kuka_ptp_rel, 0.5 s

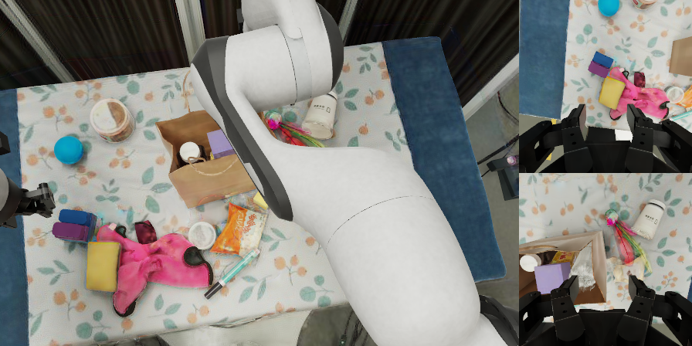R joints 34 10 -19 -104 4 109 -38, 562 -88 306, -9 0 -100, 10 -99 0, 58. L joints 7 -30 3 -145 2 115 -51, 377 318 323, 0 0 -100, 26 -97 0, 48. Camera 203 -45 1143, 26 -1 -96, -6 -100 0

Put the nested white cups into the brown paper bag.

R: PTP_REL {A1 -2.87, A2 -3.00, A3 -4.53, A4 -19.08, A5 -5.23, A6 31.14, A7 10.22}
R: GRIP(57.8)
